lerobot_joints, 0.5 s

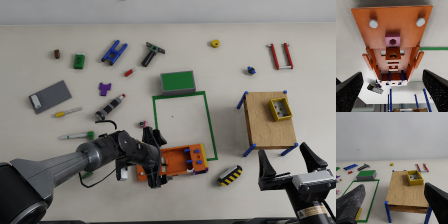R joints 10 0 0 -5 16 8, 182 -275 202, 97 15 -17, 14 -99 -7, 100. L joints -43 103 -44 -59 25 -89, 204 8 55, 6 -50 -87, 99 13 0, 100. Camera 3 3 850, 41 -1 -91, -2 -100 0
{"right_j1.pos": 9.8, "right_j2.pos": 0.5, "right_j3.pos": -0.1, "right_j4.pos": -4.5, "right_j5.pos": 15.8, "right_j6.pos": 8.3, "right_grip.pos": 100, "left_j1.pos": -42.6, "left_j2.pos": 102.9, "left_j3.pos": -44.1, "left_j4.pos": -59.0, "left_j5.pos": 24.8, "left_j6.pos": -89.2, "left_grip.pos": 100}

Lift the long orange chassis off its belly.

{"right_j1.pos": 9.8, "right_j2.pos": 0.5, "right_j3.pos": -0.1, "right_j4.pos": -4.5, "right_j5.pos": 15.8, "right_j6.pos": 8.3, "right_grip.pos": 100, "left_j1.pos": -43.2, "left_j2.pos": 104.4, "left_j3.pos": -43.4, "left_j4.pos": -63.6, "left_j5.pos": 22.7, "left_j6.pos": -85.2, "left_grip.pos": 100}
